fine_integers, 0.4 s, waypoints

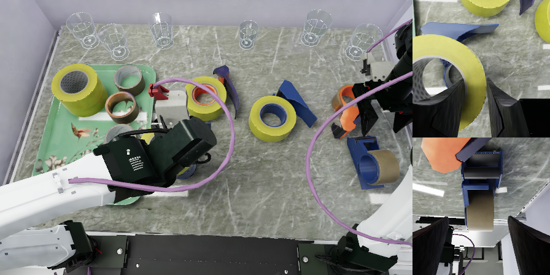R 304 -406 118, -17 -1 -99, 13 -99 -2, 77. L 234 67 152, 73 -9 -67, 0 -99 14, 27. Camera -1 2 731, 40 3 -92, 3 -100 -2
30441,-40577,11792,-31194,-2068,2639,7703,23439,6701,15221,27644,785,12043,2705

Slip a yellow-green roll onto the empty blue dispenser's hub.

30461,-40563,11783,-31195,-2056,2640,7762,23307,5601,14652,27988,909,12755,1002
